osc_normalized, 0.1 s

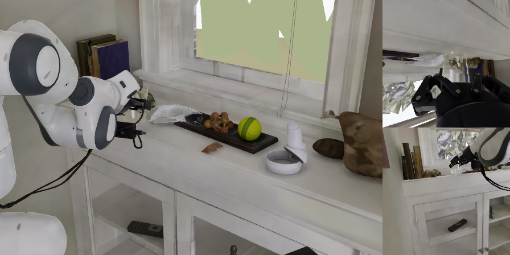R 664 104 59, 90 14 -42, -16 99 -1, 78. Camera -492 -622 550, 84 39 -38, 42 -91 0

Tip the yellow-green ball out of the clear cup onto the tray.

[-0.001, -0.002, -0.001, 0.000, 0.000, 0.000, 0.14]
